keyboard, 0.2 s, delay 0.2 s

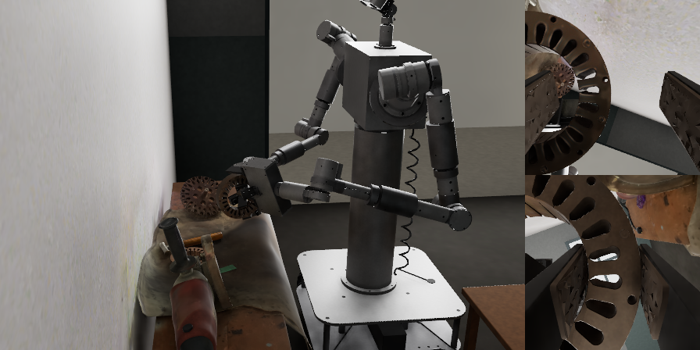R -51 684 1578, -4 15 -99, 33 94 13, 30. L -70 575 1524, -69 14 71, -32 -94 -13, 67. Camera 888, 0 34 94, 100 0 0

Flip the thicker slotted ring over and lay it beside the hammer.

R> x30 L> r1 s1 x1
